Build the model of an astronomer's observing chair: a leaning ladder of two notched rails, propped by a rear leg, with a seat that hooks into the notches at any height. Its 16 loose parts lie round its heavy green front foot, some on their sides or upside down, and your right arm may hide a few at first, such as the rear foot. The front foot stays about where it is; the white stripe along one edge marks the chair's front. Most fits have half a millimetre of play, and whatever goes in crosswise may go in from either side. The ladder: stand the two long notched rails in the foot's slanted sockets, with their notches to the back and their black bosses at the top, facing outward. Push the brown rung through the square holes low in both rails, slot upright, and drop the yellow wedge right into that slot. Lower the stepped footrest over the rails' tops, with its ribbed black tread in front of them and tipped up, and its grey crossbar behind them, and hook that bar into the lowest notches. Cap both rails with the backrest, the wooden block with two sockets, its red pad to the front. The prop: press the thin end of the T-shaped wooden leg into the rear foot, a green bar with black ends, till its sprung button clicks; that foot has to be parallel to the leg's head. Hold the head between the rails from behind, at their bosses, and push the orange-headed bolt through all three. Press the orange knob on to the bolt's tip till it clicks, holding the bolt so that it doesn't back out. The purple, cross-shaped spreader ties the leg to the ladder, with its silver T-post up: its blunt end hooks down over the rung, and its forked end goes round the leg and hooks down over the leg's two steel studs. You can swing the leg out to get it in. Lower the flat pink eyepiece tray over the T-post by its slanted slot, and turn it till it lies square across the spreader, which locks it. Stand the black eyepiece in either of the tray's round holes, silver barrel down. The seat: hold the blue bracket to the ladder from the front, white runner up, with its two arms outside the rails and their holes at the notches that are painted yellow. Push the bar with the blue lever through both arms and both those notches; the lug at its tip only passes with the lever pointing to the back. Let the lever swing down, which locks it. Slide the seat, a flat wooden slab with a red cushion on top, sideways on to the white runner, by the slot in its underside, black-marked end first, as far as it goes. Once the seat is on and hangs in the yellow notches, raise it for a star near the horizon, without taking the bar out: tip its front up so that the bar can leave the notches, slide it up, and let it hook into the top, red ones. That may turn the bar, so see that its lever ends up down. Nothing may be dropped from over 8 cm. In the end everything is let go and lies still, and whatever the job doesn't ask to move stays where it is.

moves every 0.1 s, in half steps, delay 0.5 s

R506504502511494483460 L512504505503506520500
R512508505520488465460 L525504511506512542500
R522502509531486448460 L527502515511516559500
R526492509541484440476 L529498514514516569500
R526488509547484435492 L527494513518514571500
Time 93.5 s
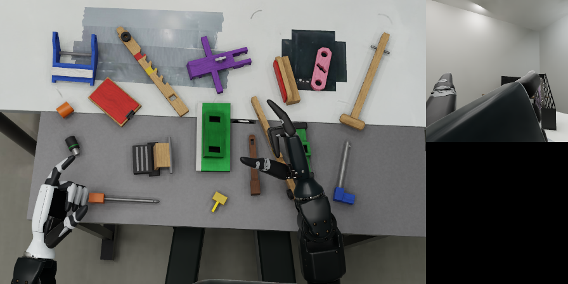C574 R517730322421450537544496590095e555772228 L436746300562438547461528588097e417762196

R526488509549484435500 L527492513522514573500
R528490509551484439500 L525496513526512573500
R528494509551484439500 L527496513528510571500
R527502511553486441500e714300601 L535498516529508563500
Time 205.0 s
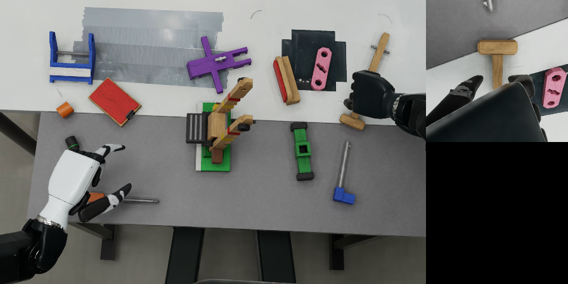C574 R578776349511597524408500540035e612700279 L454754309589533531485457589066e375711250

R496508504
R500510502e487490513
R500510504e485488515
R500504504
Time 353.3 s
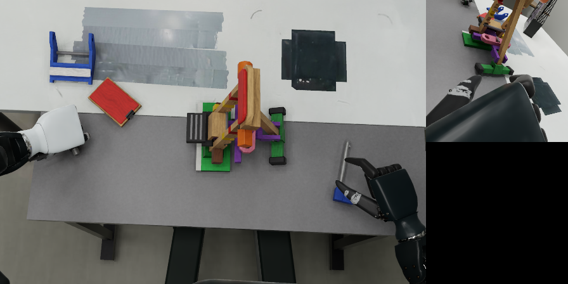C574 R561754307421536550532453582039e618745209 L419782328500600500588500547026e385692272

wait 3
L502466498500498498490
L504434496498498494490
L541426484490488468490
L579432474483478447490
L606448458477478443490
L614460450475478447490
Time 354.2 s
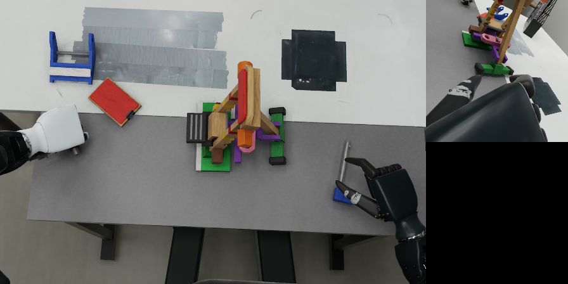C574 R561754307421536550532453582039e618745209 L420782328500600499588501547021e385692272

L621462447473480449490
L623462445471482451490
L623460447467480452490
L627458447465480450490
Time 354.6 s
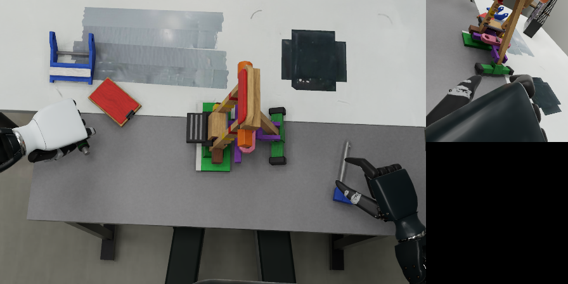C574 R561754307421536550532453582039e618745209 L430769324526596491580484558021e382687268

L625454449461480448490
L625452447457480446490
L622450451453478446490
L618450454449478447490e533584520
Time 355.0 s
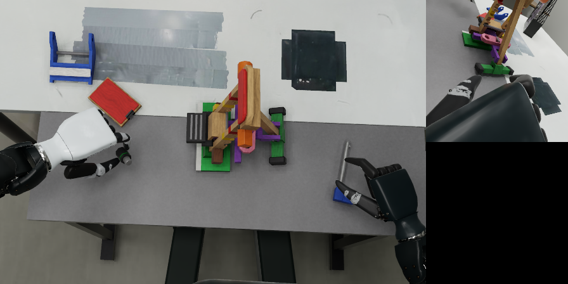C574 R561754307421536550532453582039e618745209 L454760315562576481559471575021e382690268

L606452458449480447490e539592516
L598456463447480447490
L587462471443482449490
L581462474443484447490
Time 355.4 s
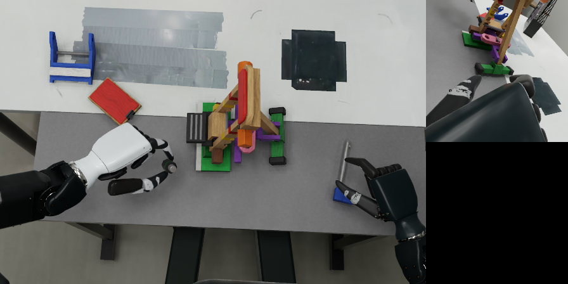C574 R561754307421536550532453582039e618745209 L479750307588541478533478592021e385699272

L569464482443484447490
L561470487441484449490
L550480495441484449490
L546484498441486449490e560600463
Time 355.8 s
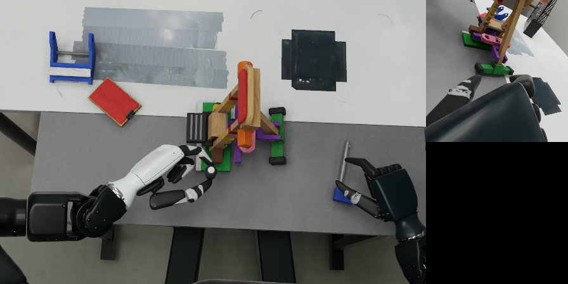C574 R561754307421536550532453582039e618745209 L498741301599499487513506599021e393714276

L538492504439488449490e559600451
L532494508437486447490
L525500511437488449490
L521504513439490449490e562586425
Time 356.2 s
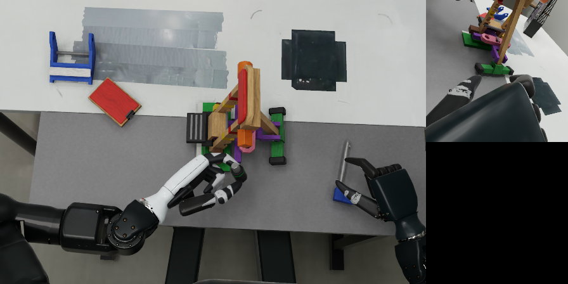C574 R561754307421536550532453582039e618745209 L511735299592463508509543590021e404731276

L515508519441490447490e561584411
L509514522439490445490
L505518524441492445490
L501518528443492447490e566554414
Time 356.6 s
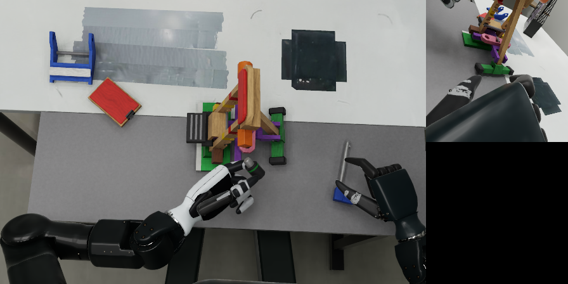C574 R561754307421536550532453582039e618745209 L518733300573443537523572565021e416748268

L496520534445492445490e571550408
L492524534443490441490
L486532541445490443490
L484532541447492443490
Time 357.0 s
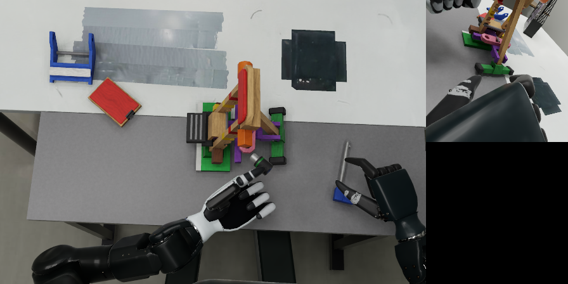C574 R561754307421536550532453582039e618745209 L522735303550443565550580533021e427761255

L478536545451492441490e563516441
L478538545453490440490e565512444
L474546543455488444490
L476544537463490448490
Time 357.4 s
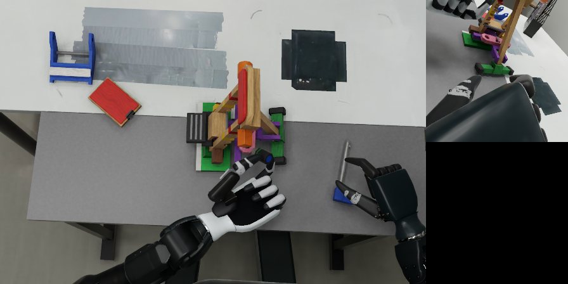C574 R561754307421536550532453582039e618745209 L522739309527459587579562505021e438769242

L481546525474492463490
L487550515483494477490
L492532506491496488490
L494514502
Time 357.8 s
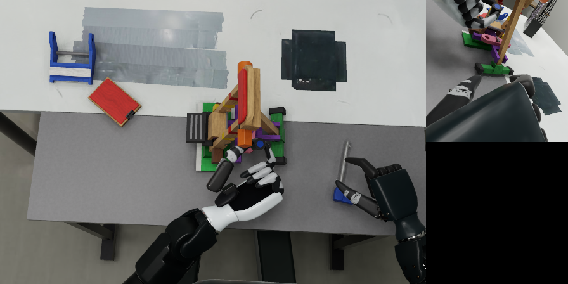C574 R561754307421536550532453582039e618745209 L518746318511484598597523493021e449771233

L496502500
L496498502
L496498502
L496498502
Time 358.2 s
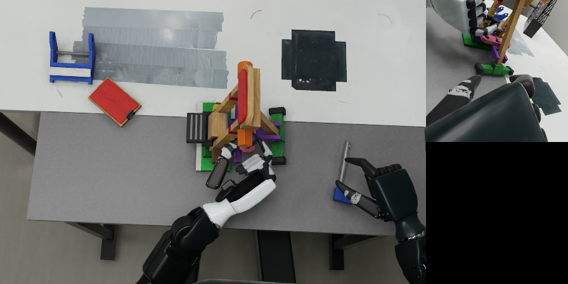C574 R561754307421536550532453582040e618745209 L516754322506499600600498494021e453772229

hold
hold
hold
hold
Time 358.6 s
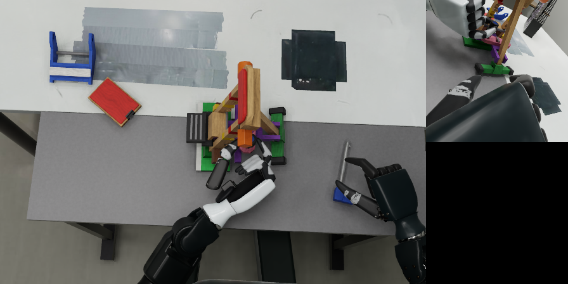C574 R561754307421536550532453582040e618745209 L516755322505500600600498495021e454772229

L496502498
L494502496
L494506498
L498510502
L498510504
L500510504
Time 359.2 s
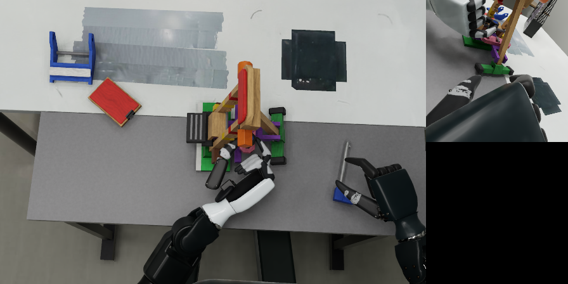C574 R561754307421536550532453582040e618745209 L515755322504500600600497495021e454772228

L500508504
L500508504
L500508502500500504490
L500508502
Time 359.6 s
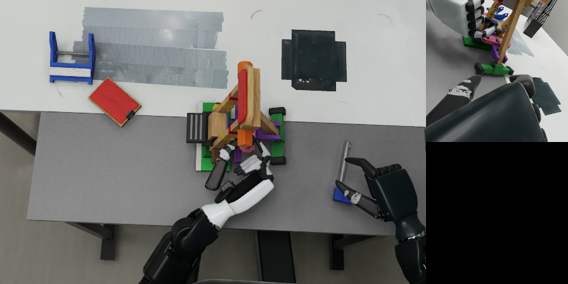C574 R561754307421536550532453582040e618745209 L515756322504499600600497496021e454772228

L500508502500502504490
L500508502
L500504502
hold
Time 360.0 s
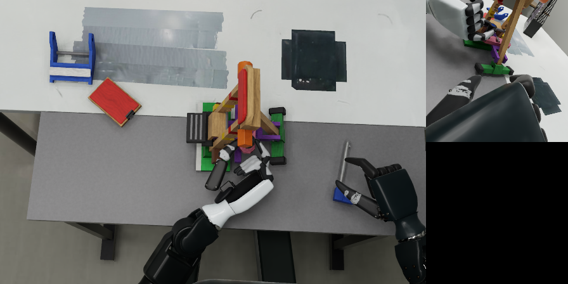C574 R561754307421536550532453582040e618745209 L515758322504500600600497496021e454772228

hold
hold
L500504500
L500506500
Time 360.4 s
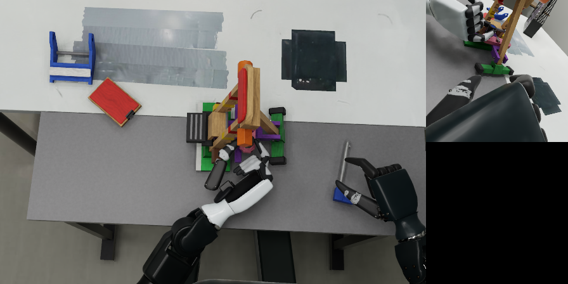C574 R561754307421536550532453582040e618745209 L515759322504500600600498496021e453772228

L500510500
L500510500
L500506500
hold
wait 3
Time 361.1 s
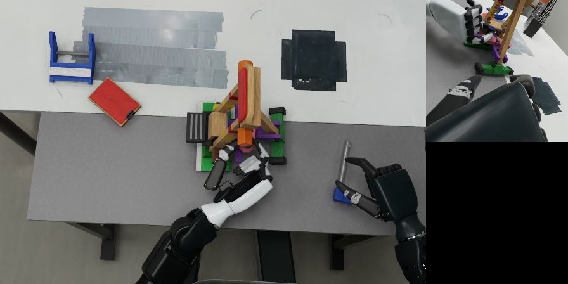C574 R561754307421536550532453582040e618745209 L515760322505500600600499495021e453772229

hold
L500500500500500500516
L500500500500500500516
L500500500500500500511
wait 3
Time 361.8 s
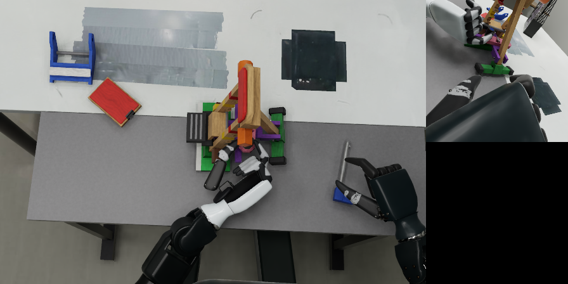C574 R561754307421536550532453582040e618745209 L515761322505500600600499495021e453772229

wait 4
R521522489498500498492 L496498466502498504500
R545546478496500498492 L491498434504496508500
R580568466475498489500 L472492427521488527500
R598576459459494480500 L453484440537480548500
R584560467444488471500 L434476457545478554500
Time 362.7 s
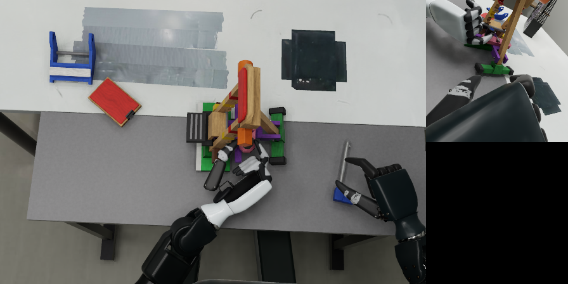C574 R561754307421536550532453582040e618744209 L515761323505500600600499495024e452772228

R559548477434486471500 L424470466549480555500
R530526492441486477500 L417472476549482557500
R510518503447488483500 L413472483551484555500
R487520511463490490500 L411474493555486555500
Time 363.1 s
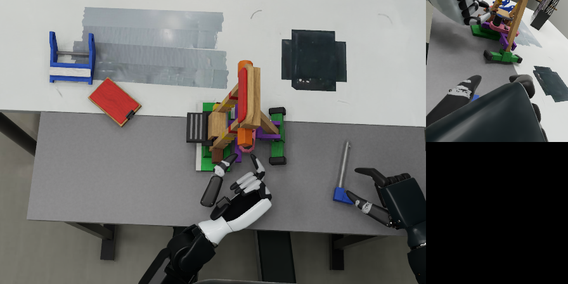C574 R570763302421542545529461587039e622739206 L511758313500486599599515502024e449772220

R469524514480494495500 L412476499555488557500
R472516509490496501500 L412480507555488559500
R484506505 L410478511555490559500
R496500504 L411482519555492559500
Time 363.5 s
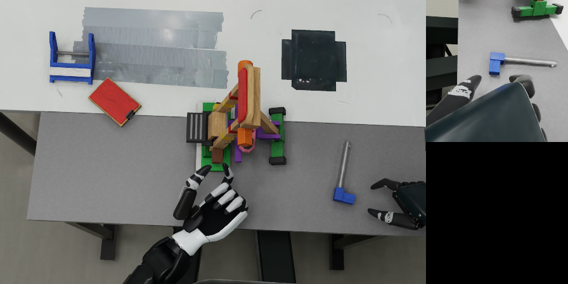C574 R580774296427567512517501598039e631725214 L497750307500451587584547527024e435771216

L411484523555494561500
L415486529555496563500
L415486531555498563500
L418488536553500563500
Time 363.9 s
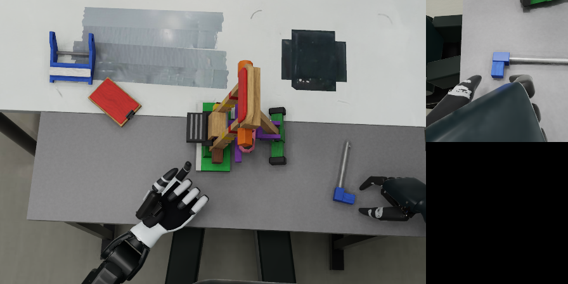C574 R576778297428570499514515598039e631726223 L481745306519423561559559555024e417766218

L420490540552500565500
L422492544550502567500
L424492546548502568500
L429494552546502570500
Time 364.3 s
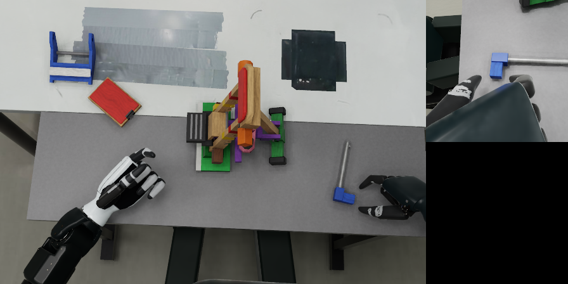C574 R576778297428570499514515598039e631726224 L466742308553420529533551579024e400755226

L433496552544504570500
L437498555542502570500e484452547
L443504557538502572500e492460542
L447502563536500568500
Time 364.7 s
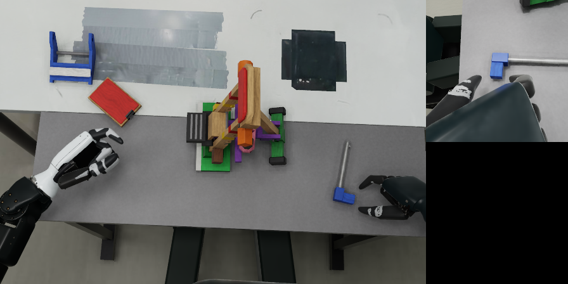C574 R576778297428570499513515598039e631726224 L451743315585448503516531594025e388742236

L451502565534500570500
L457504566534496572500
L465512566532496572500
L475518563528496573500
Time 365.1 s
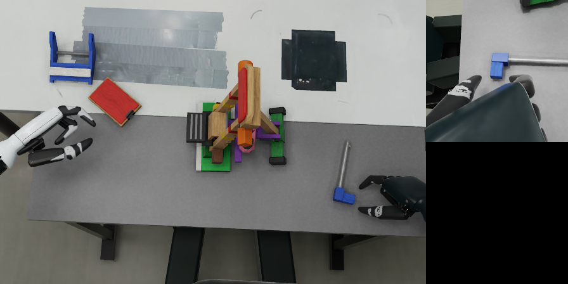C574 R576778297428570499513515598039e631726224 L438746324600500491509509599025e382730245

L481524565524494573500
L492528567522490571500
L498534568522488571500
L507544566520486571500
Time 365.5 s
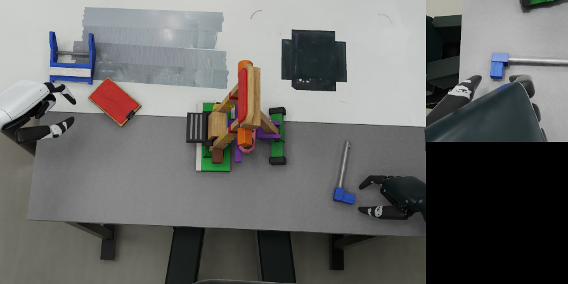C574 R576778297428570499513515598039e631726224 L427750336585552499507491599025e380722252

L511552565518482569500e578552566
L523556557515482561500e591568559
L532564546513482551500
L528566531506488536500
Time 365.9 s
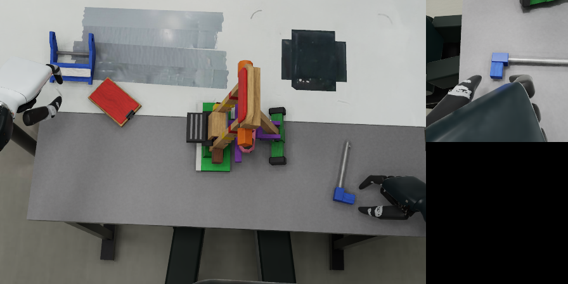C574 R576778297428570499513515598039e631726224 L418757350543589516507479598025e384720260

L523562523503492522500
L511538511501496510500
L510520501
L504506500
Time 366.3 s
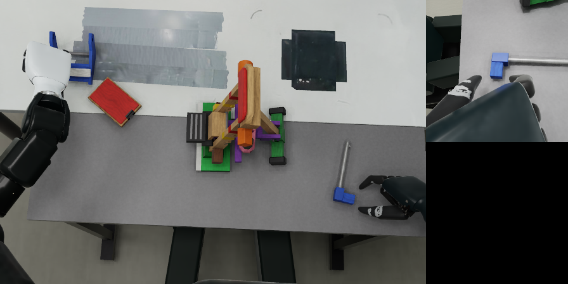C574 R576778297428570499513515598039e631726224 L415765363490594532505468595025e396728271

hold
hold
hold
hold
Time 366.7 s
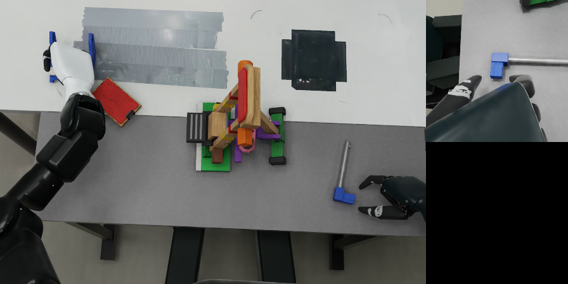C574 R576778297428570499513515598039e631726224 L419774367474591534506467594025e408735276

hold
hold
hold
R498506500 L500504502500500500522
